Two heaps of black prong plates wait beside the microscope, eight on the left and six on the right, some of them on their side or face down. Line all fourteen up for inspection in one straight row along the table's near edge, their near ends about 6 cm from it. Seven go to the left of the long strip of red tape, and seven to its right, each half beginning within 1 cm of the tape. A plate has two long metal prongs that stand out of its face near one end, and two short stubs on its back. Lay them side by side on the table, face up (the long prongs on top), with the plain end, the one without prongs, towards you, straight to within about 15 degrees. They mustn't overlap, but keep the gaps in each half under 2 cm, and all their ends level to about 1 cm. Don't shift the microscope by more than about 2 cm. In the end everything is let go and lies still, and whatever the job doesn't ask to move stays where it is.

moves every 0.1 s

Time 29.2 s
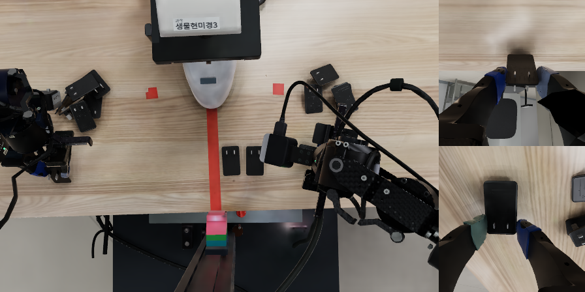C586 R535675255505600508520492598029e570595223 L427673247502585448600500503029e422598230

hold
hold
hold
hold
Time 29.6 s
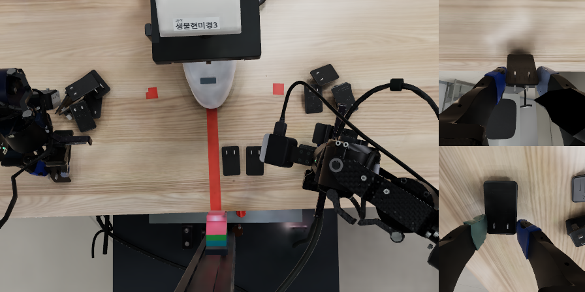C586 R535675255505600508520492598029e570595223 L427673248502586448600500504029e422598230

hold
hold
hold
R500500500500500500514 L500501500500500500514
R500500500500501500512 L500502500500500500512
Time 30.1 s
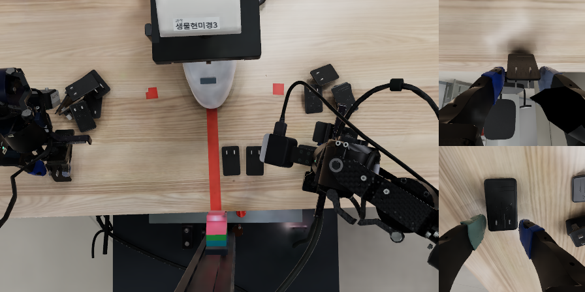C586 R535675256505600508521491597037e570594223 L427673248502586449600500505037e422598230

R500495499500500500507 L500500500500500500507
R500489499
R500486499501500507500 L501491503501498500500
R503486499503500512500 L501483506502496500500e485486501
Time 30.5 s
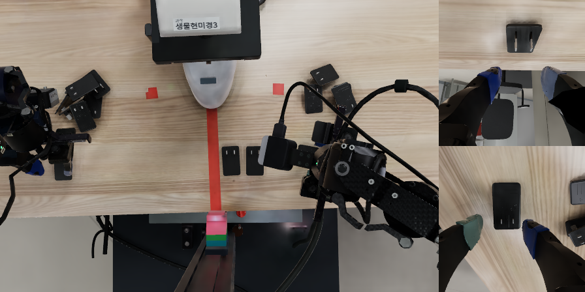C586 R533672255497600509521492598041e573592222 L428671248504586449600500508040e421597229

R511490499504500517500 L500484510510483501500e477483490
R512493497504500521500 L497489513516471503500
R519496495504500521500 L499493510516465499500
R521499495503500520500 L502495510514465497500
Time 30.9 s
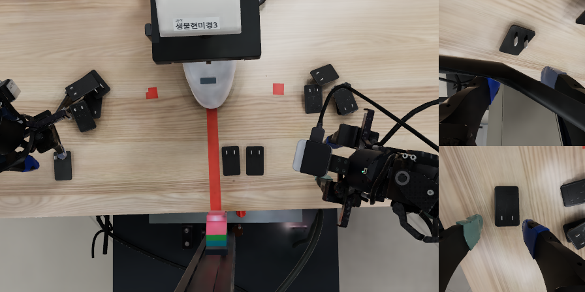C586 R534669254463592514522494597041e580583218 L427667255520594473587495549040e413592221

R522501495503501520500 L501496511512464494500
R519501496504501521500 L501496511511464491500e504511467
R519503495503500521500 L498497510508463489523e514519469
R518503496503500521500 L502499511507463486523
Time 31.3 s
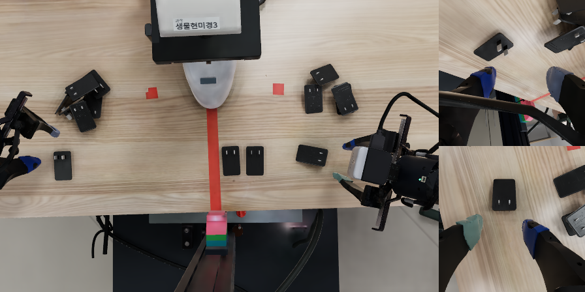C586 R540668253435574518523497597041e580582217 L427665261539592504550476583056e416596210

R512504497503501518500 L501499511505464483512
R508503501503501516500 L499499510503464480500
R505502502502500513500 L500499509501466477500
R504502503502501510500 L500500508500468476500
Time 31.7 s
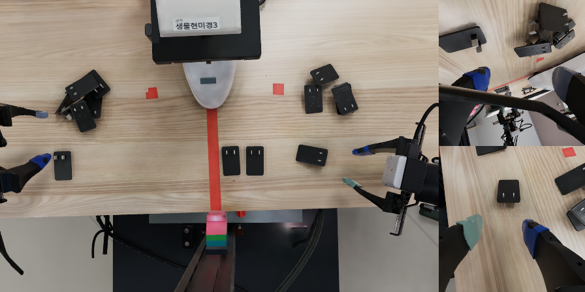C586 R543668252420556520524500597041e576589219 L427665265555577532496465593063e425604206

R501501504501501505500 L500500505499475479500
R500502504 L500499504499482483500
R500499504 L499499503499491491500
R500499502 L500499501500497497500
